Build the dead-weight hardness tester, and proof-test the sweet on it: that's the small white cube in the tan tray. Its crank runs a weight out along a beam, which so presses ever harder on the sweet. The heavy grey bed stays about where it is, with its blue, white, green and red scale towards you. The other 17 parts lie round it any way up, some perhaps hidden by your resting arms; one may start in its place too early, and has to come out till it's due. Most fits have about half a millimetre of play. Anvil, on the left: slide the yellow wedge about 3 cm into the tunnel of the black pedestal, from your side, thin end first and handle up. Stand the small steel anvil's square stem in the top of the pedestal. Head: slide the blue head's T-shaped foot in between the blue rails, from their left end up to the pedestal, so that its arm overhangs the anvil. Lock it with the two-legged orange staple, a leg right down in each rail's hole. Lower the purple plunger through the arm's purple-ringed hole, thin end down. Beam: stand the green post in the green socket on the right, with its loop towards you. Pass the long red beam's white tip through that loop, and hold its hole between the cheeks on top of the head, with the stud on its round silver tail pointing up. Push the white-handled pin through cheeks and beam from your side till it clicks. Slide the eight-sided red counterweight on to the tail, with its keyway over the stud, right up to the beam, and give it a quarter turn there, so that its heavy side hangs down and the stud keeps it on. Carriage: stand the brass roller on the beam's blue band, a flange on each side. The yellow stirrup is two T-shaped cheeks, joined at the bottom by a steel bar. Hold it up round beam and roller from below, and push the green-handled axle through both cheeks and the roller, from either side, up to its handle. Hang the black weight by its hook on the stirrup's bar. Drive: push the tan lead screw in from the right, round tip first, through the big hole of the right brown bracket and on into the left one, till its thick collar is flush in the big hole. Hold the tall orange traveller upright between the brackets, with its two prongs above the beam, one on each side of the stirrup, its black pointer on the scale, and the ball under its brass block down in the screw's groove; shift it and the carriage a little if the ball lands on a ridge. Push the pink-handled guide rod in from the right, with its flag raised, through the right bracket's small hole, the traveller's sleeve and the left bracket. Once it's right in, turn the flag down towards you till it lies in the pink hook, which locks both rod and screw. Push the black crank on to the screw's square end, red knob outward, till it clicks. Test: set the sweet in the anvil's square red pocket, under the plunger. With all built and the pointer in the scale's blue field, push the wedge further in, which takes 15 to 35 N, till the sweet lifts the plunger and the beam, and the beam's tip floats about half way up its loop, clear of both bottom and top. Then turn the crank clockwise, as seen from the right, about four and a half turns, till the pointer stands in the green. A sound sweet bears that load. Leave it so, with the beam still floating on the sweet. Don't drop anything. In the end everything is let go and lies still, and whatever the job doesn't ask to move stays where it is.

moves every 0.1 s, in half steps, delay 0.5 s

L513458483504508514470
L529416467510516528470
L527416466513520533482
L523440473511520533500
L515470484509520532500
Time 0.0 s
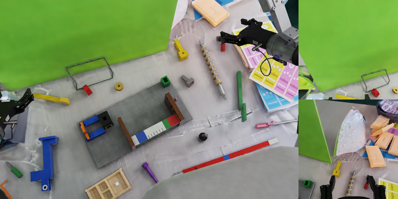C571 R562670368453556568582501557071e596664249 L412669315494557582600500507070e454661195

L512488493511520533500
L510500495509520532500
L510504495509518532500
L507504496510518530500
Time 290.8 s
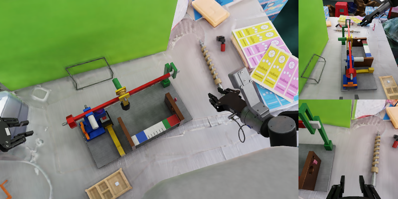C571 R557703330461566564587503549030e642608276 L422676293570560538547500412025e403593205

R518540501496510499500
R511536499496508499500
R510528501498506499500
R506524500498506499500
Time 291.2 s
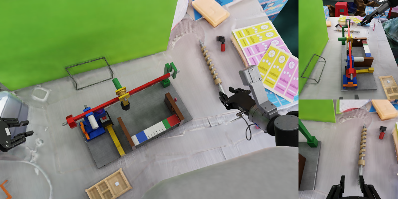C571 R566708332469568566591502541030e643608276 L422676293570560538547500412025e403593205

R509520498
R505516497498504499500
R506516500
R504516499
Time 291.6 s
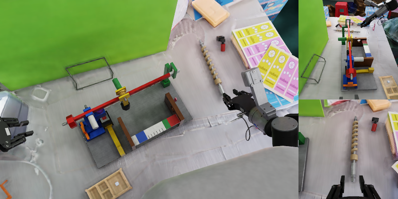C571 R569714333474570567594501535030e641611276 L422676293570560538547500412025e403593205

R504516499498504499500
R502512499
R500506500
R502504501
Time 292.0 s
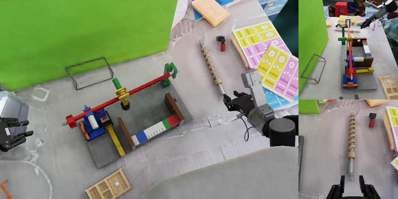C571 R570718333477571567595501532030e641613277 L422676293570560538547500412025e403593205

hold
hold
hold
hold
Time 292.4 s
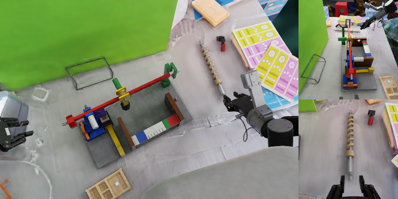C571 R571719333478571567595501531030e640615277 L422676293570560538547500412025e403593205

hold
hold
R492518514
R484530526
R483530530
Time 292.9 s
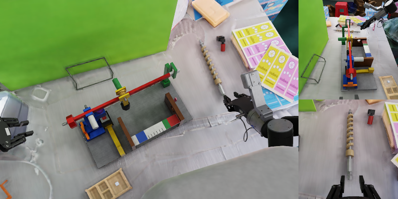C571 R571720333478571567595501531030e639616277 L422676293570560538547500412025e403593205

R486522527
R491518522
R492514519501500502500
R494510515
R496508513
R496506513
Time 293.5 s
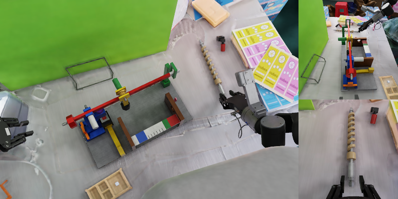C571 R569726338478571566595501531030e637620279 L422676293570560538547500412025e403593205

R497508512
R497508512
R495508511
R497502510
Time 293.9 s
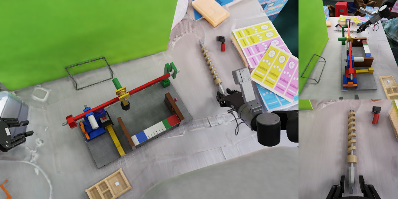C571 R567729340477571567595502531030e635623279 L422676293570560538547500412025e403593205

R499500504500500500471
R499500502501500498471
R499500502501500498484
R499500502500500500487
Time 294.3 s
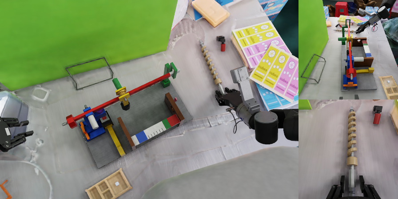C571 R567731342477571567595502530030e634625280 L422676293570560538547500412025e403593205

R500500500500500500487
R500500500500500500487
hold
hold
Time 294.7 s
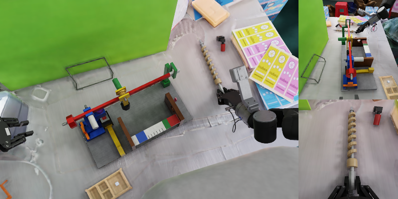C571 R567731343478571567595501530015e634625280 L422676293570560538547500412025e403593205

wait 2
R500476500
R502454501
R509432511504492499490
R518422518506486500490
R532410524509476497490
R544402528512468495490
R553408532512466495490
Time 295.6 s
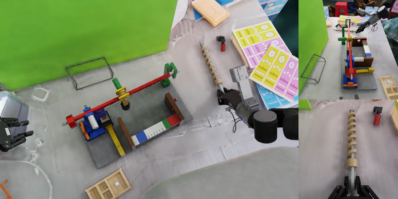C571 R567727342478571566595502530015e636621279 L422676293570560538547500412025e403593205

R551416532512466493490
R549436531512468493490
R547452531512468495490
R546472528512468495490
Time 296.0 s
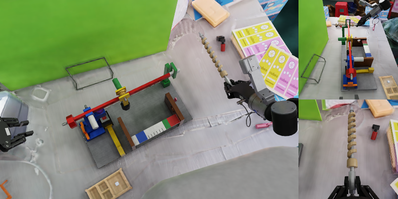C571 R571711345466568565588499547015e642608276 L422676293570560538547500412025e403593205

R541484529514466494490
R540490527512466493490
R538492528512468495490
R534492527512468495490
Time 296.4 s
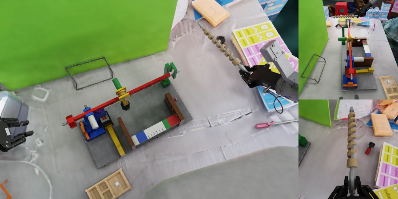C571 R579698349452565558573493568015e646595272 L422676293570560538547500412025e403593205

R531494524512466495490
R525494522511466497490
R519496520512468495490
R510498515512466495490
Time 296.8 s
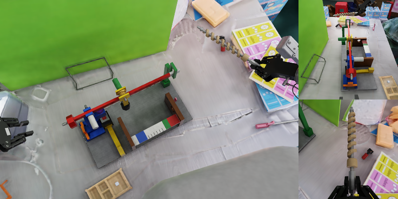C571 R586696353439562549553485584015e646594272 L422676293570560538547500412025e403593205

R502496513511466497490
R497500512511468497490
R491500508513466498490
R484502504511466497490
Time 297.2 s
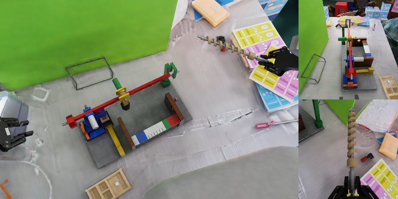C571 R591696355430562536529477593015e644599275 L422676293570560538547500412025e403593205

R484502504511466497490
R477514499513466498490
R471528498511466497490
R463544491509470498490
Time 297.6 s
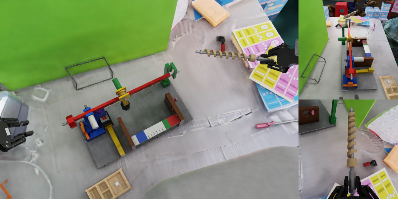C571 R591696355424561521503470595015e641606279 L422676293570560538547500412025e403593205

R461552492509474498490
R465552485507478498490
R470540489504484499490
R476530491502488499490
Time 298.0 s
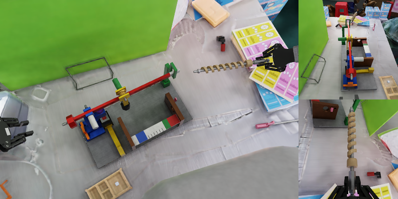C571 R588700353422563505477463590015e635614285 L422676293570560538547500412025e403593205

R479526494502492499490
R481520494502494501490
R487516494502494499490
R489512495
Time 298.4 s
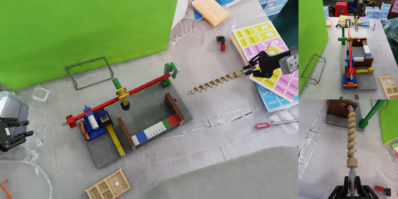C571 R581710350423563496462459583015e628622290 L422676293570560538547500412025e403593205

R489506495
R488508492
R490508493e500512492
R490506493e500512492
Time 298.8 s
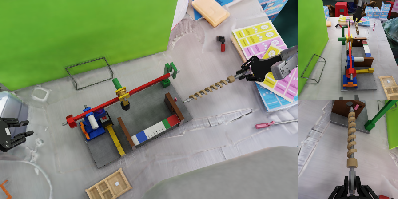C571 R577715349424564493458458580015e625625292 L422676293570560538547500412025e403593205

R487504494
R493502496
hold
hold
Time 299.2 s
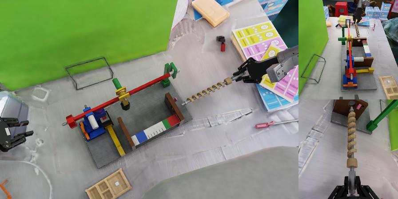C571 R576716348424565493457458580015e625626291 L422676293570560538547500412025e403593205

hold
R494500498
R488500497
R487500494
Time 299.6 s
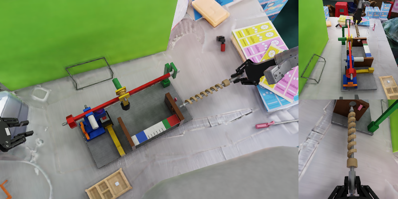C571 R574717347424564493457458580015e625627290 L422676293570560538547500412025e403593205

R489498495
R489498495
R487498494
R487500494
R489500495
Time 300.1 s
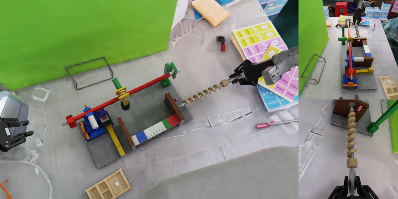C571 R572717347424564493457458580015e625626290 L422676293570560538547500412025e403593205

R489500495
R487498494
R487498494
R489498495
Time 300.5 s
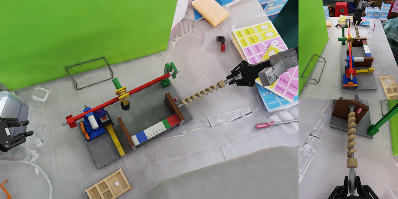C571 R569717345424564493457458580015e626626289 L422676293570560538547500412025e403593205

R491500495
R491500495
R491500495
R490500493
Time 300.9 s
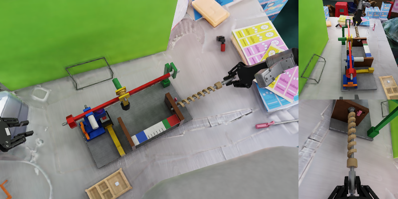C571 R567717344424564493457458580015e627626289 L422676293570560538547500412025e403593205

R488498492
R493500496
R493500496e500508494
R491500495
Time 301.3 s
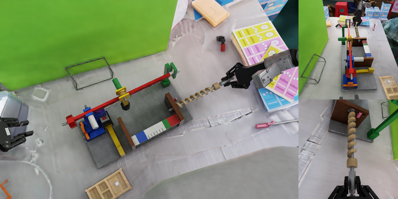C571 R565717344424565493457458580015e628625288 L422676293570560538547500412025e403593205

R493500494
R497500497
hold
hold
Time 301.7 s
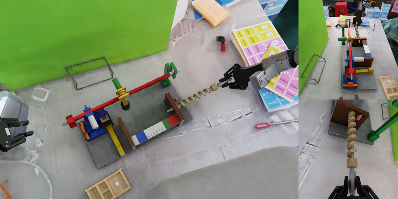C571 R563717343424565493457458580015e628625288 L422676293570560538547500412025e403593205

hold
R494500498
R491500495
R492498493
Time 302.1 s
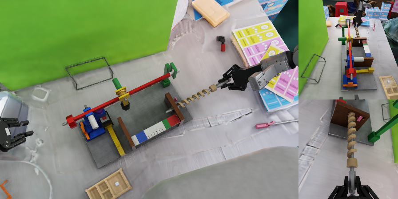C571 R563717342424564493457458580015e628626287 L422676293570560538547500412025e403593205

R493500494
R491500495
R490500493
R490500493
R490500493
R490500493
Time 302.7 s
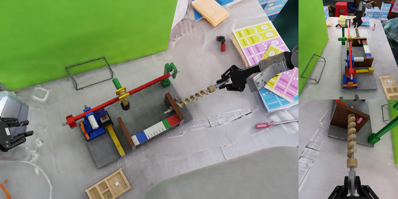C571 R561717341424564493457458580015e629626287 L422676293570560538547500412025e403593205

R490500493
R490500493
R492498493
R492500493
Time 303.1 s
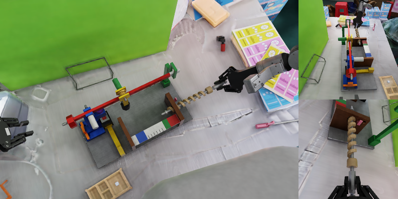C571 R558717340424564493457458580015e629626286 L422676293570560538547500412025e403593205

R490500493
R490500493
R490500493
R490500493
